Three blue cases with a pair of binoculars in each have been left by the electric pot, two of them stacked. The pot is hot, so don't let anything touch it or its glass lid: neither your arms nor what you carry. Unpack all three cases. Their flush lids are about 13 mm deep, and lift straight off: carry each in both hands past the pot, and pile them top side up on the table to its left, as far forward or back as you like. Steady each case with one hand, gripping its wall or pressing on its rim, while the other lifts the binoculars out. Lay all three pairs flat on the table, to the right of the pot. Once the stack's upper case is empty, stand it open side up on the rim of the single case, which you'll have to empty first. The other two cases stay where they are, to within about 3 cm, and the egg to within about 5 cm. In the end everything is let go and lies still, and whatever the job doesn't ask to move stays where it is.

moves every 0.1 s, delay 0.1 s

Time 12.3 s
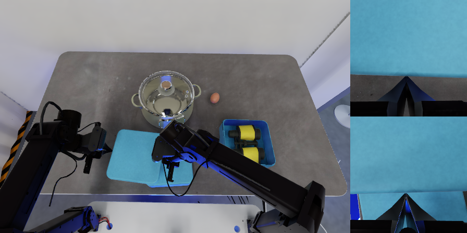C563 R487665293458590506517501599000 L437668300546589508491514401000

R465497507504502506500 L492498495500504492500
R457498507504502506500 L485501496500503492500
R450502506503502507500 L478504496499503492500
R464499505502501506500 L492499496499504492500
R464498507503502506500 L492500496499504493500
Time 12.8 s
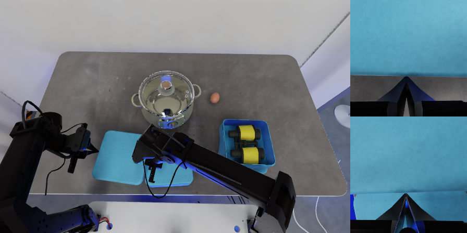C563 R474670293458591507519501598000 L424672301546588506488513402000

R458499507503502507500 L485503496499503493500
R451504505503502507500 L478507496499503493500
R450506505503502506500 L477508497499503493500
R451506506503503506500 L478509497499503494500
R452507506503503506500 L479509497498503493500
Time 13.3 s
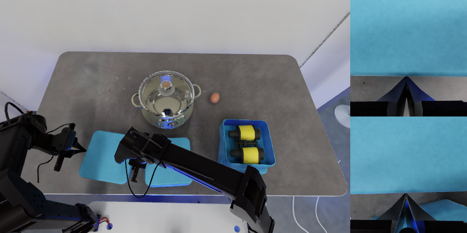C563 R459675294458591508521501598000 L409677303547588506486514402000

R453509506503503506500 L481511497498504493500
R454510506503502506500 L481512497498503493500
R455512506502502506500 L482513497498503493500
R467504505502502506500 L495506496498502494500
R474510504502502506500 L502512496498502494500
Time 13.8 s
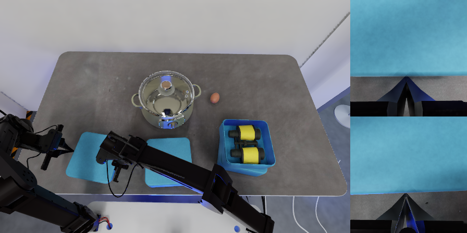C563 R443684295458591509523501597000 L394686305548588504483514402000

R475516505503502506500 L503518496498502493500
R473520506503502506500 L500523496498501493500
R476514506504502506500 L503515495498501494500
R481505507504501507500 L508509495498501494500
R484502507504501507500 L511506494498500494500
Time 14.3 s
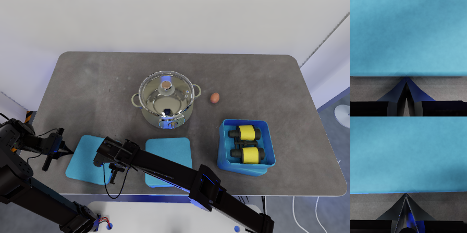C563 R438694294460591509524501597000 L389695305548587503481514403000

R486501506503501507500 L513503494498500494500
R486499506503501507500 L513500494498500494500
R491498505503501505500 L509499496498500495500
R494497504502501504500 L506500497499500496500
R496496504502501503500 L504500498499500497500
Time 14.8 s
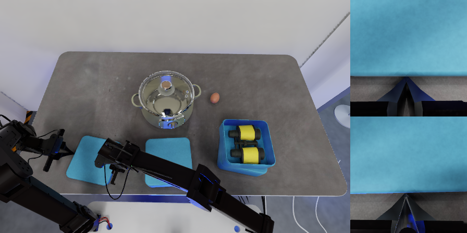C563 R438697294459591509524501597000 L389698305548588504481514403000

R499497503 L501500498
R501499502501501501500 L499500499500501499500
R502501503501501500500 L498501500
R504502503501502499500 L496501501501501501500
R503501504 L496501500
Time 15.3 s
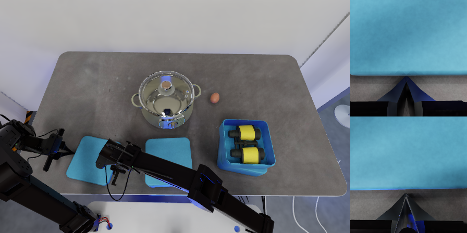C563 R439697294459591509524501597000 L388698306550587503481515403000

R501500504 L497501499
R500500505 L499501498
R499500505 L500501498
R500500505 L500501498
R500500505 L500501498
R499500504
R499500504
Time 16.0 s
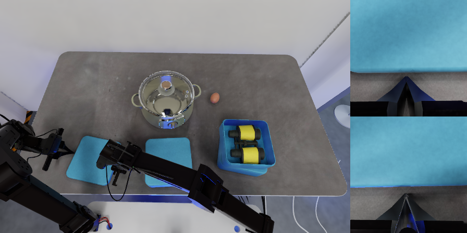C563 R439697294459591509524501597000 L388698306549587504480516403000

R499500502
hold
hold
hold
hold
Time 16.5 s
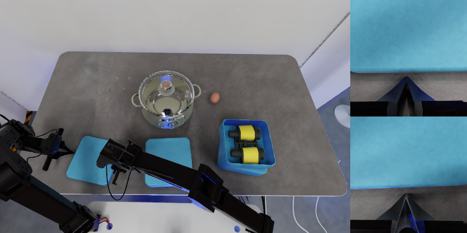C563 R439697295459591511525500597000 L388698306549587505480516403000

R504482500 L505485498
R509464500500498500500 L509468498499499500500
R519458501 L523466497498497499500
R526464502500496501500 L535473498498496498500
R531475501499495500500 L542480497498495497500
R521486500499496500500 L529484500499495497500
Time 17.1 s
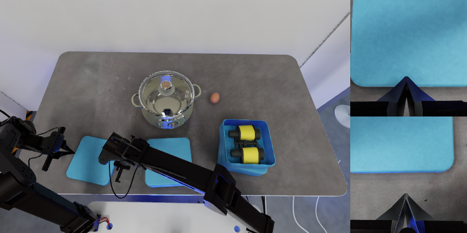C563 R447683295458590511523499597000 L395690304546589501480512403000

R522485499500496500500 L528486501500495498500
R528484498500495500500 L534487499500495498500
R533480500500495501500 L541484499500495497500
R522485502500496502500 L529487502500495497500
R522489500500496501500 L528488501500495497500
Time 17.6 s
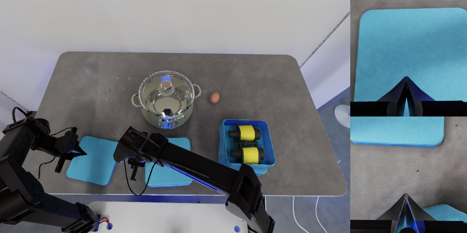C563 R460676296458590508519500598000 L408686302545589501484509402000

R529490499500495501500 L534488500500495497500
R536487501500494501500 L541485499500495497500
R524488502500495502500 L530488501500495497500
R524492500500495502500 L530488500500494497500
R531494497499494501500 L535488499500494497500
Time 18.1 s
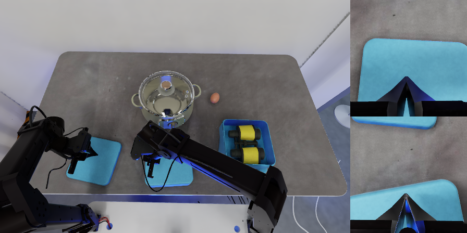C563 R473672296457590506514500599000 L421683300544590501489506401000

R537492500500494501500 L542486498500495496500
R526493500500495501500 L530489500500495496500
R526496498500495501500 L530489500500495496500
R532498497499494501500 L535488499499495496500
R538497500499494502500 L542486497499495496500
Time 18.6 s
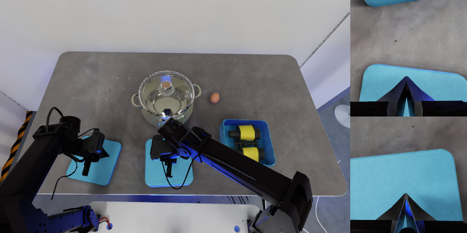C563 R488670297456590504508500600000 L434681298544590501493504400000

R526497499500495502500 L531489498499495496500
R525499497500495501500 L530489498499495496500
R530501497499494501500 L535488498499495496500
R536501500499494501500 L539487497499495497500
R526500498499494501500 L529489498499495497500
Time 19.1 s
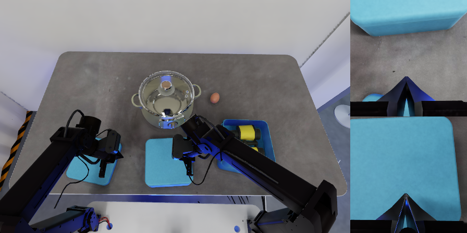C563 R503671298456590502503500600000 L449678297544590501498502400000

R520501496499494502500 L524490499500495497500
R518501496499495502500 L523490499500496497500
R519501497499496502500 L523490499500497497500
R515500496500496502500 L519490499500497497500
R511500496499497501500 L516490500501498496500
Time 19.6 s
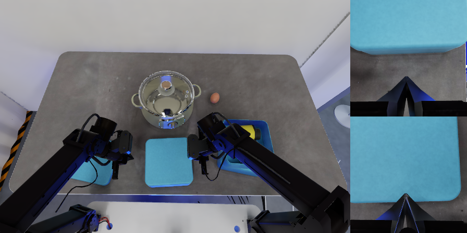C563 R513672298455589499498500600000 L458677295544590501503499400000

R508500496499497501500 L514491500501499496500
R508500496499497501500 L513491500501499497500
R508499496499498501500 L513491500501499497500
R507499496 L512491500500499497500
R507499496499498502500 L512491500500499496500
